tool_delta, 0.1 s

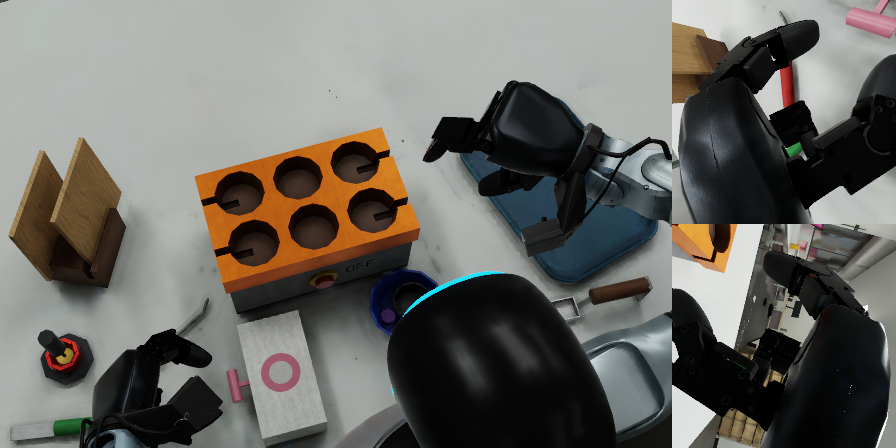R 127 756 420, -50 84 21, -82 -54 20, 61, tips 9 50 134, 8 119 134, -36 41 63. L -140 888 228, 68 71 18, 25 1 -97, 47, tips 1 -59 132, 1 -112 133, -41 -45 60. Camera 950, 0 90 43, 100 0 0

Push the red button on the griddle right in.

R498501498499500500497t500500500 L500500500500500500507t500499500i500501500
